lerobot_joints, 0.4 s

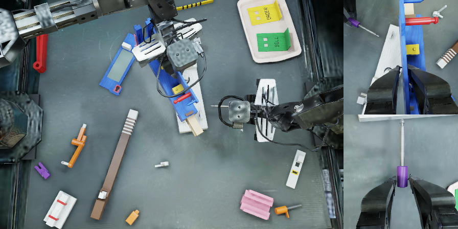R joints 15 -13 55 -43 39 47, 18 -191 56, 34 36 -87, 94 -6 34, 15. L joints 20 21 -16 -29 82 86, 73 -10 186, -43 -22 -87, -46 89 0, 4. Camera -199 8 874, 24 0 -97, -4 -100 -1
{"right_j1.pos": 15.1, "right_j2.pos": -12.9, "right_j3.pos": 55.3, "right_j4.pos": -42.6, "right_j5.pos": 38.7, "right_j6.pos": 47.0, "right_grip.pos": 25, "left_j1.pos": 20.4, "left_j2.pos": 20.9, "left_j3.pos": -16.4, "left_j4.pos": -29.3, "left_j5.pos": 82.0, "left_j6.pos": 85.9, "left_grip.pos": 7}

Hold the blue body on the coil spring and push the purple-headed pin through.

{"right_j1.pos": 20.3, "right_j2.pos": -9.4, "right_j3.pos": 59.9, "right_j4.pos": -59.5, "right_j5.pos": 36.8, "right_j6.pos": 56.4, "right_grip.pos": 0, "left_j1.pos": 20.5, "left_j2.pos": 40.8, "left_j3.pos": -47.9, "left_j4.pos": -30.0, "left_j5.pos": 100.2, "left_j6.pos": 94.3, "left_grip.pos": 0}
